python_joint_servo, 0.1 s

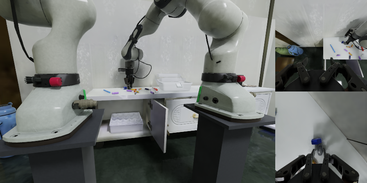R joints 22 40 6 -101 -5 139 -19, 580 4 347, -1 0 -100, 77 -64 -1, 37. L joints 5 -65 6 -162 2 125 7, 346 364 721, 48 1 -88, 1 -100 0, 88. Camera -405 121 498, 96 -19 -19, -19 -98 0
right.servo_j([0.392, 0.697, 0.098, -1.757, -0.087, 2.426, -0.339])
right.gripper.move(0.037)
left.servo_j([0.085, -1.134, 0.104, -2.830, 0.043, 2.182, 0.122])
left.gripper.move(0.088)

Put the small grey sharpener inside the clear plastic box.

right.servo_j([0.402, 0.706, 0.088, -1.750, -0.097, 2.435, -0.323])
